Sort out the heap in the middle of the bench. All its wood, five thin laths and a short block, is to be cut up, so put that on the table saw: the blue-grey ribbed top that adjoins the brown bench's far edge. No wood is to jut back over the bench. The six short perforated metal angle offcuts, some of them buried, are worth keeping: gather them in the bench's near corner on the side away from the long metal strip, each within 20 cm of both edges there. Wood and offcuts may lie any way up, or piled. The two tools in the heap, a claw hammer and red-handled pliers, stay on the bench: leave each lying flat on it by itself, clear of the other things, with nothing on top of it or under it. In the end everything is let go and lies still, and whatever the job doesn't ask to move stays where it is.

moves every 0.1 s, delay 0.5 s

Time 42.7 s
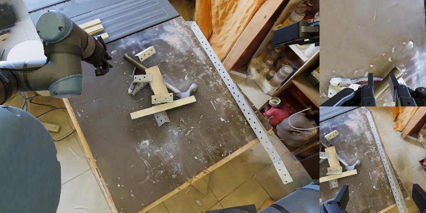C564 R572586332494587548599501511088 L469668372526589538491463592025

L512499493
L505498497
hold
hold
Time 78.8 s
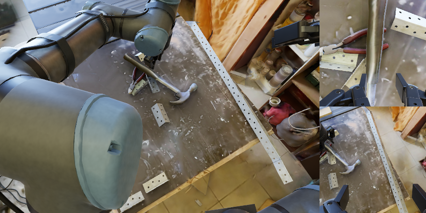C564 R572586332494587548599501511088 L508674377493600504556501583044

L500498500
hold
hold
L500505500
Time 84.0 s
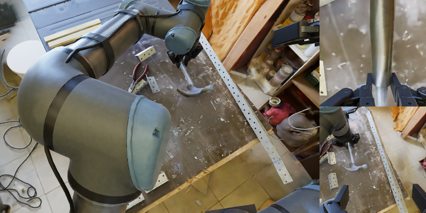C564 R572586332494587548599501511088 L532681385500600501595500531028

L499510498500500500522
L499507498500500500522
L499504498499500501522
L500502499499500501514
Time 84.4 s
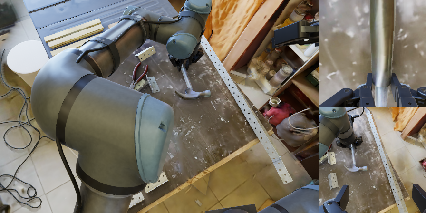C564 R572586332494587548599501511088 L534689386500600500597500525028

L500502499
L500505498
L499503498
L500502499
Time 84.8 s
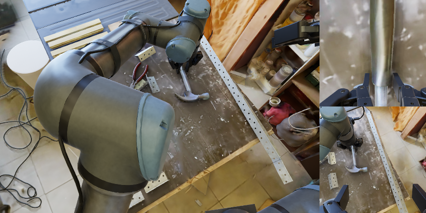C564 R572586332494587548599501511088 L534691386500600500597499524048

hold
hold
hold
hold
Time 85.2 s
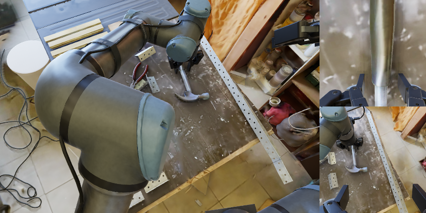C564 R572586332494587548599501511088 L534691386500600500597500524050

L500492500500498500500
L500484500500497500500
L496465502500492500500
L493450506501488499500
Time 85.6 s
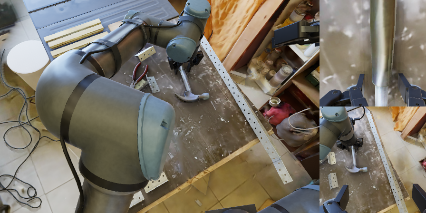C564 R572586332494587548599501511088 L534692385500600500597500524050

L472455517501482500500
L455470527501480500500
L438489536500477500539
L434495539500476499539
L436499538500478500538
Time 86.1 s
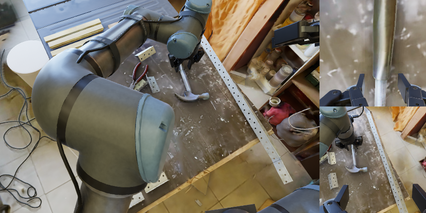C564 R572586332494587548599501511088 L533682386500600499595501532050

L439502535500481500525
L457502525500488500512
L470502517500492500500
L488501508
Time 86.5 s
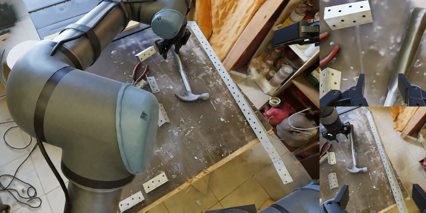C564 R572586332494587548599501511088 L514675397500600500582500557063

L494500504
hold
hold
hold
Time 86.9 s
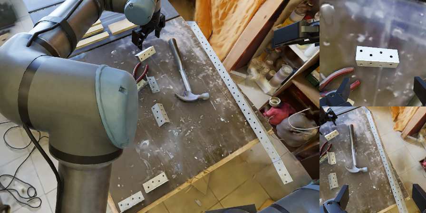C564 R572586332494587548599501511088 L497676407500600500571500570088

L499505500498500502500
L499510500496501504500
L500521501491501509500
L502529500487501513500
L502532501490500510500
L501530499496500504500
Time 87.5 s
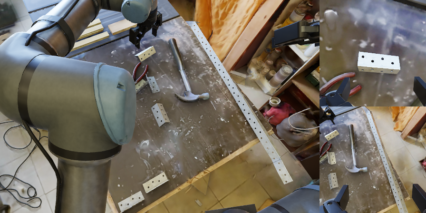C564 R572586332494587548599501511088 L496676408499600499570501571088

L500521499
L499516499
L498508498
L497505497
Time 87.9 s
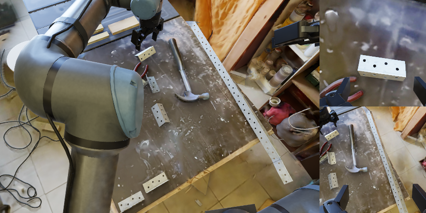C564 R572586332494587548599501511088 L496685408486598486569519570088

L497502496
L497498498501500499500
L498499498503500497500
L499500500505500495500
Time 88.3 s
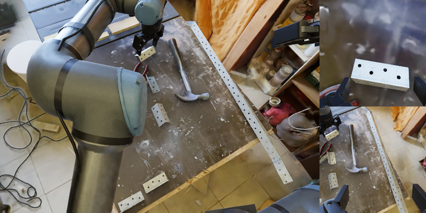C564 R572586332494587548599501511088 L496690408487598487569518570088

L500502501507500493500
L500502501508500492500
L500501500508500493500
L500500500507500494500
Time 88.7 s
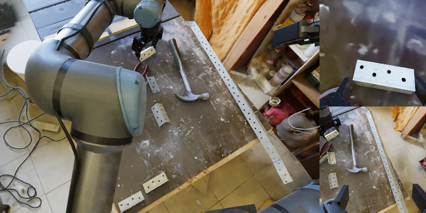C564 R572586332494587548599501511088 L495692407488598488569517570088

L500499501504500496460
L500499501502500498460
L500498501500500500460
L500499500500500500460
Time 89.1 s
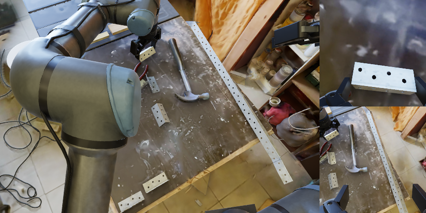C564 R572586332494587548599501511088 L495693407496600495570506571088

L501495500500500500460
L501492499500500500460
L500481500
L500472500
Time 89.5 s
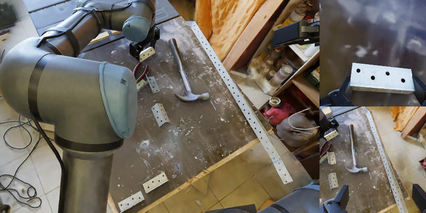C564 R572586332494587548599501511088 L495693407500600500570500571083

L500466501
L500464501
L500471501
L500479501
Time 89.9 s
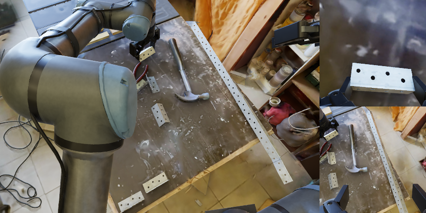C564 R572586332494587548599501511088 L495692407500600499570500571083

L500490500
L500494501
L500497500
L500498500
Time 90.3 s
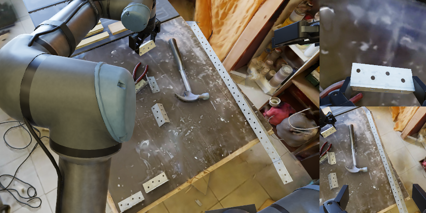C564 R572586332494587548599501511088 L495682407500600500570500571083

L500498500
L500498500
hold
hold
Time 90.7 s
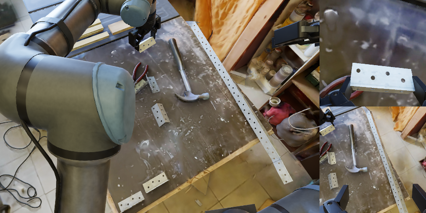C564 R572586332494587548599501511088 L495678407500600500570500571083

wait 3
L499500493
L499500485
L496499465500501500490
L495499450
L492499431500503500490
L492499425500503500490
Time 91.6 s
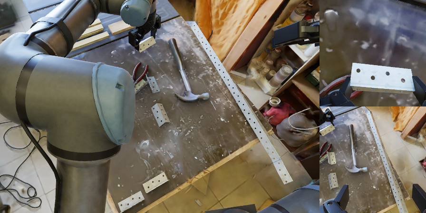C564 R572586332494587548599501511088 L495678406500600500570500571083

L491498421500504500490
L492498422501503499490
L491499420501503499490
L492499420500503500490
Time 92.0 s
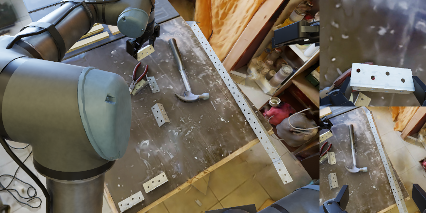C564 R572586332494587548599501511088 L493678390500600500571501570083

L492499421500504500490
L492499421500504500490
L491500421500504500490
L491499421500504500490
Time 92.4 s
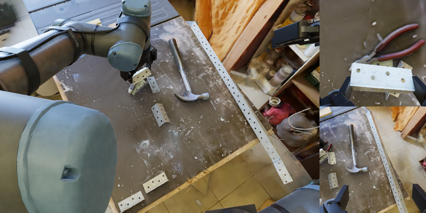C564 R572586332494587548599501511088 L490678361500600500574500567083

L491500421500504500490
L491499420501503500490
L492499420500503500490
L491499421500503500490
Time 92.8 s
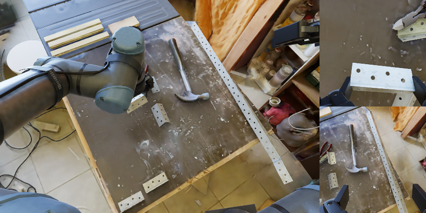C564 R572586332494587548599501511088 L487677336500600500577500564083

L492504425500503500490
L492510428
L495522448500502500490
L496531465
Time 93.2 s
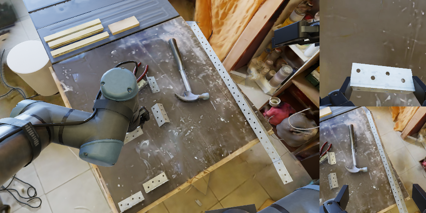C564 R572586332494587548599501511088 L484677307500600500579500561083

L499532486
L499527493
L500519500
L500516499
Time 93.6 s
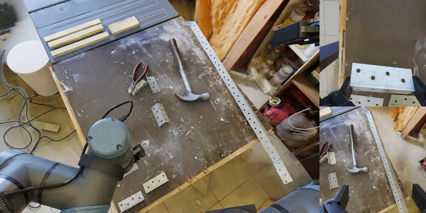C564 R572586332494587548599501511088 L480680277500600500581500558083

L500509500500500500514
L500505499500500500505
L500501500500500500505
hold
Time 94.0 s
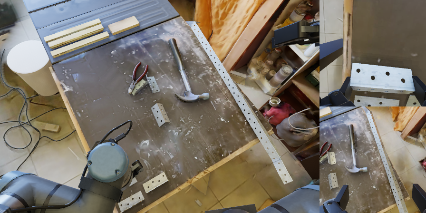C564 R572586332494587548599501511088 L480690274500600500582500557083

hold
hold
L500493500
L500486500
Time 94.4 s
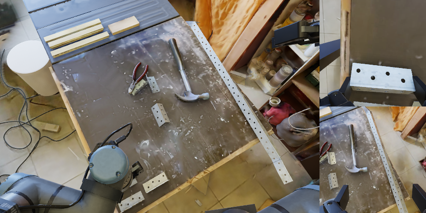C564 R572586332494587548599501511088 L480692274500600500582500557086

L501466502500502500500
L501452504500503500500
L505446521500504500500
L508453535500504500500
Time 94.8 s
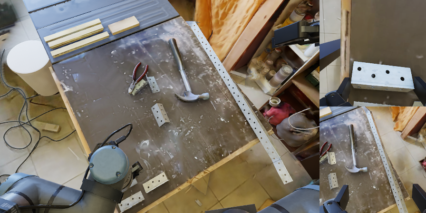C564 R572586332494587548599501511088 L480692273500600500582500557088

L514473556500505500460
L516488565500505500460
L518501573500505500460
L517501574500505500460
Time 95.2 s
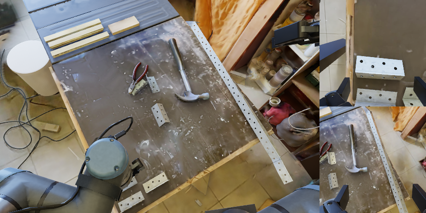C564 R572586332494587548599501511088 L480680274500600500583500555088

L517501574500506499464
L517501574500506500471
L518501574500506500485
L518502573500506500500
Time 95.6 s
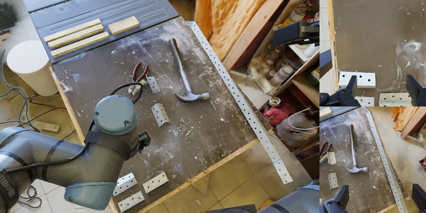C564 R572586332494587548599501511088 L486671297500600500587500550055

L518502573500506500500
L517502574500505500500
L516502568500504500500
L515501562499503500500
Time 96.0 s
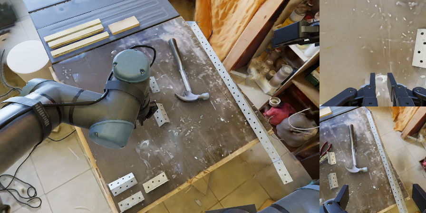C564 R572586332494587548599501511088 L492671324500600500590500543018

L510501543
L507501529
L502502512
L501501506
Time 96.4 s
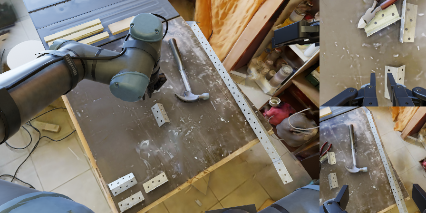C564 R572586332494587548599501511088 L498671347500600500593500538018

hold
hold
hold
L500506500
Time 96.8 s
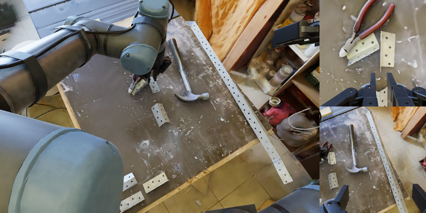C564 R572586332494587548599501511088 L502672363500600499593500536018

L500512500
L500526500
L500537500
L500538499
L500531499
L500521499
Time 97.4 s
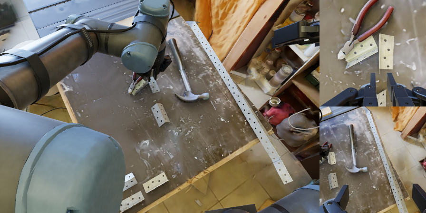C564 R572586332494587548599501511088 L502673363500600499593500536018

L500516499
L500508499
L500504499
L500501500500500500482
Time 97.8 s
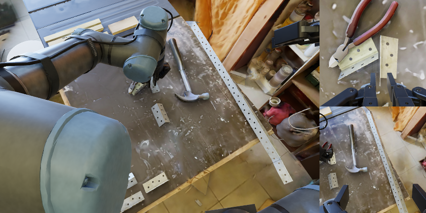C564 R572586332494587548599501511088 L502684363500600499593500536018

L500502500500500500482
L500501500500500500483
hold
hold
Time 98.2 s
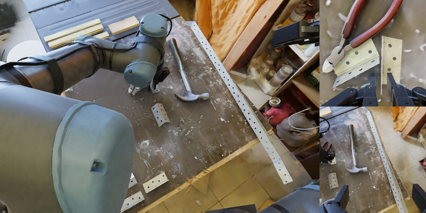C564 R572586332494587548599501511088 L502689363500600499593500536018

hold
L500497499
L500493499
L500482499
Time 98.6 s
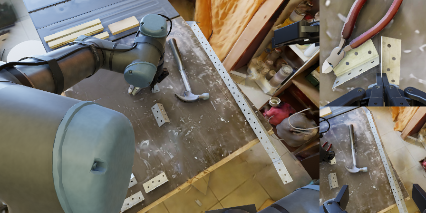C564 R572586332494587548599501511088 L502689363500600499593500536002

L500473501
L500466501
L500465501
L500471501
L500480501
L500491501
L500494501
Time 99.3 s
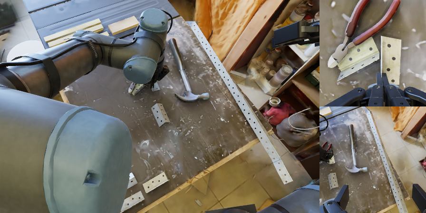C564 R572586332494587548599501511088 L502682362500600499593501536002

L500497501
L500497500
L500498501
L500498501
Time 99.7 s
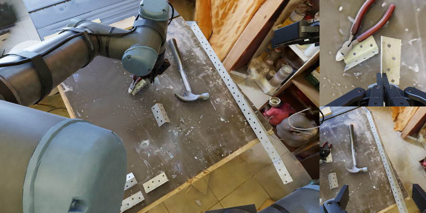C564 R572586332494587548599501511088 L502675363500600499593501536002

hold
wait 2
L499499492500503500499
L498499484500505500499
L496500463500514500499
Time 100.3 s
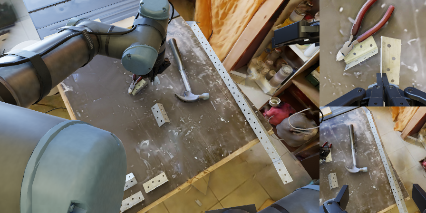C564 R572586332494587548599501511088 L502674363500600499593500536002

L495500447500521500499
L493500429500533500499
L493499423500539500499
L492500418500545500499
L492500418500547500499
L491500419500547499499
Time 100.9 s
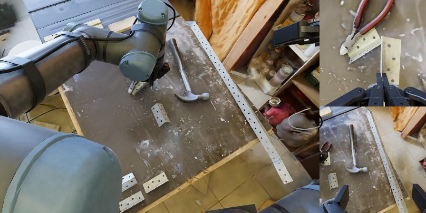C564 R572586332494587548599501511088 L500674352500600499598500522002

L492500419500547499499
L492504422500542500499
L493509425501539500499
L494522445500529500499
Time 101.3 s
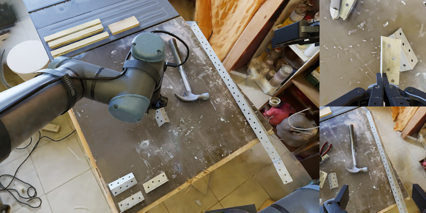C564 R572586332494587548599501511088 L498673327500600499597500477002

L496531462500522500499
L499533483500511500499
L499529490500506500499
L500521498
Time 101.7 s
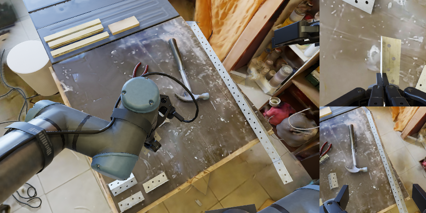C564 R572586332494587548599501511088 L495674299500600500570500429002

L500517498
L500510499499500500522
L499506498499500500522
L499502499500500500522
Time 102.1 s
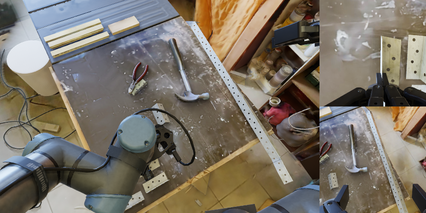C564 R572586332494587548599501511088 L494684286500600501550500413002

L500502499500500500509
L500501499
L500501498
hold
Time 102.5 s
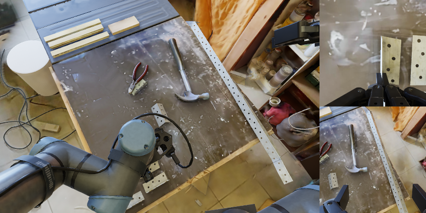C564 R572586332494587548599501511088 L494688286501600500550500413014

hold
hold
hold
L500493500
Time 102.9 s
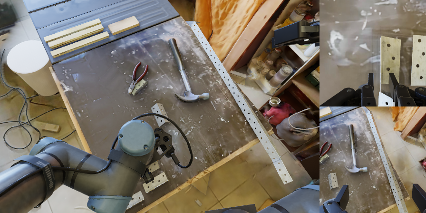C564 R572586332494587548599501511088 L493689286500600500550500413024

L500486500
L501470504500501500500
L503459508500502500500
L510463528500504500500
L515476544500504500500
L521493561500504500540
L523499566500504500540
L525504570500505501540
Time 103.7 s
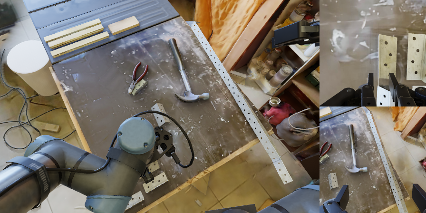C564 R572586332494587548599501511088 L494682286500600500549499413024

L525503571500505501540
L522504564500505501538
L520503559500504500524
L513503541500502500512
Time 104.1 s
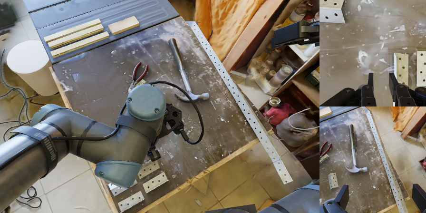C564 R572586332494587548599501511088 L500674305500600500544500410037

L509502529
L503502511
L502501506
hold
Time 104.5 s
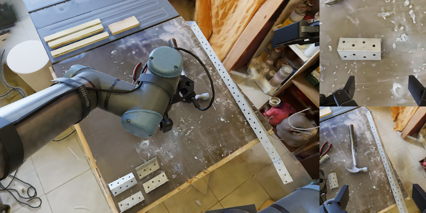C564 R572586332494587548599501511088 L509675329500600500539500408087

hold
L499505500503501501500
L500510500505501502500
L500522499512501505500
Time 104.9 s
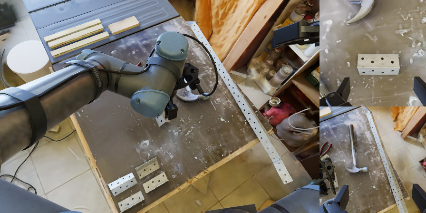C564 R572586332494587548599501511088 L511676336500600500538500408088

L501530499517500507500
L500533498513500506500
L500530499506500503500
L499521500
L499517500
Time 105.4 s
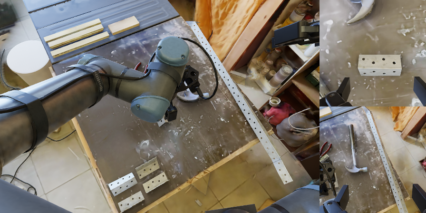C564 R572586332494587548599501511088 L511678336498600505538505407088

L499508502
L498505503
L498501504499500499500
L498501504498500499500
